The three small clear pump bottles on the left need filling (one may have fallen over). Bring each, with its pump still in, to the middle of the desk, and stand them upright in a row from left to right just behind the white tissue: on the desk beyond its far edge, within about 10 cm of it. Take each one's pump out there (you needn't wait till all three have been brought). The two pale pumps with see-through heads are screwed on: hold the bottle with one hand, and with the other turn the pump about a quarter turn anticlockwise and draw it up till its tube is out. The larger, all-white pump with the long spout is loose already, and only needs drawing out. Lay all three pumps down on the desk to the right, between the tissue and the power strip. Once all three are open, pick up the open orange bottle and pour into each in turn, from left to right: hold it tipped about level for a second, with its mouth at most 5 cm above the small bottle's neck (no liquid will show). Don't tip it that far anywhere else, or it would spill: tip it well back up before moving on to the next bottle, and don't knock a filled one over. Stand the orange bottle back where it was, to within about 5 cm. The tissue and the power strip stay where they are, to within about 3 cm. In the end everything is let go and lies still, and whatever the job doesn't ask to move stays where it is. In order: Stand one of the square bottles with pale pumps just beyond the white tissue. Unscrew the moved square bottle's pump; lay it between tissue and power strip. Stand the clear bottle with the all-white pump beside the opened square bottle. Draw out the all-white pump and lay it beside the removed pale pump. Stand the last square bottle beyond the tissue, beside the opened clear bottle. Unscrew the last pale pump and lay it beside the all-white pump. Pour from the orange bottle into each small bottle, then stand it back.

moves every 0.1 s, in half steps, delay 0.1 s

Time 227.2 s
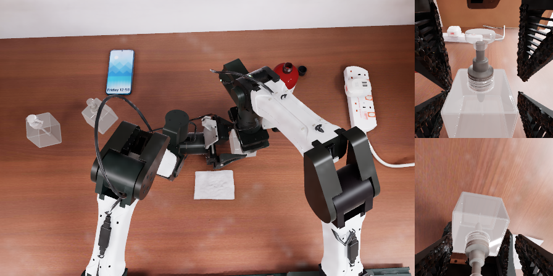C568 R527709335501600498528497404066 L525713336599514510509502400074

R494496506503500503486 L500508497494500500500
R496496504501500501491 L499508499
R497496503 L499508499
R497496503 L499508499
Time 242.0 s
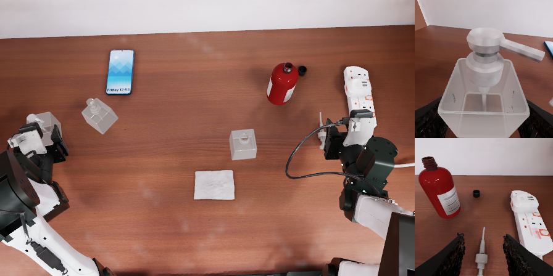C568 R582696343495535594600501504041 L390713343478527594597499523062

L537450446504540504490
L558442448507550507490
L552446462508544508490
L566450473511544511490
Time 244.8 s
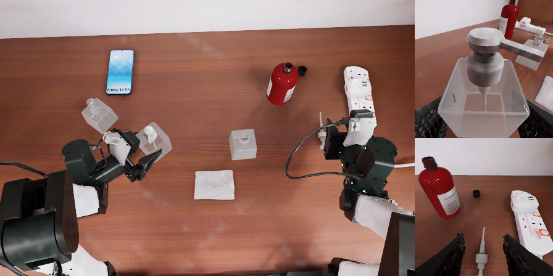C568 R582696343495535594600501504041 L468704332573526564566497425062

L586494502506532500490
L568496500503526500490
R480488497490500499500 L565498500503526500490
R460474497480502500500 L572498501504528499490
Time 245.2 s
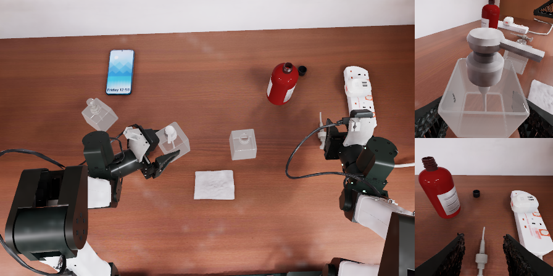C568 R582696342495537593600502504041 L480704332581526553555498417062

R449450500482504499500 L588500500506534500490
R467450510493506499500 L562500497504526499490
R466456506486512500506 L558506499506530500490
R453464499473512501506 L564514499504536499490
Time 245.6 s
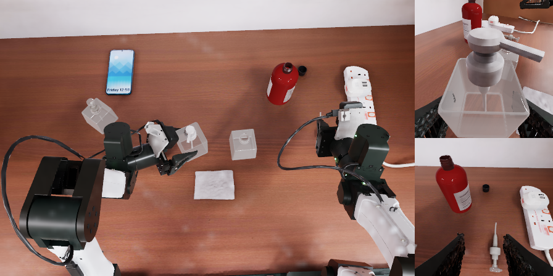C568 R574691341494549587600501506042 L492705332587527541543497410062

R453458501480512503500 L565514497507536499490
R449450508484516501500 L554518494510538496490
R442464501475516503500 L544524496510538496490
R449476503477516503500 L534522494510534496490
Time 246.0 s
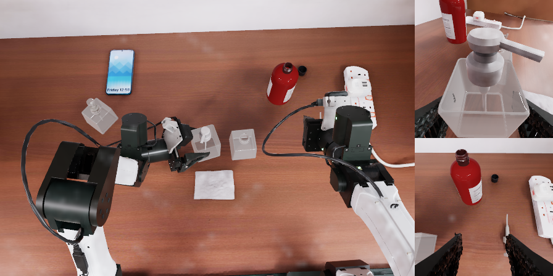C568 R564686340495564577600502505046 L500710334592528527529495404062

R448488507477518503506 L525516492513524496490
R436506501469518503506 L518518490513516496490
R441510503473514501500 L513520490507512496490
R438508506475516503500 L510518490503508497490
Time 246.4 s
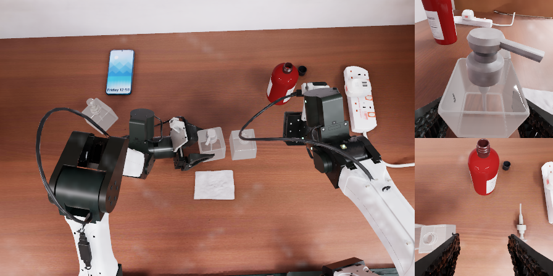C568 R555683338497575567600502502051 L504713334595526519520498402062

R432510500472516503500 L507516490
R434512501475516503500 L506516489
R429514503475516503507 L504516490496504501523
R426516500470516501507 L504516490496504501523
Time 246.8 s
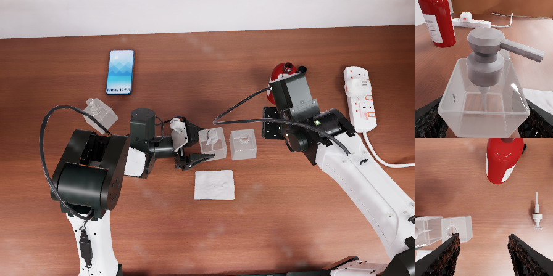C568 R542683337499586552600502498053 L504713334595524517518500402066

R431518501475514503500 L503512492497504500514
R426520500472514503500 L480488491
R419522496467514501500 L458472489
R421524500473512504500 L455456491510504499500
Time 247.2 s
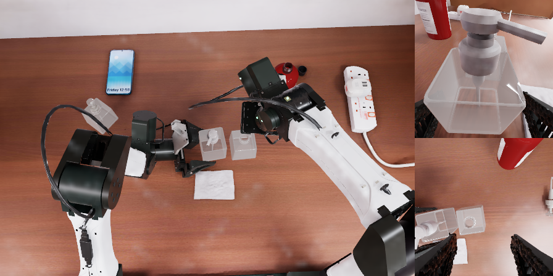C568 R532683336502593536600501494057 L504717331595528515517492402084

R417530496470512504506 L445428501523504494500
R415528491465512504506 L443422497524506493500
R419530493470510504500 L449428500525506494500
R415540491466510506500 L469440506530508493500
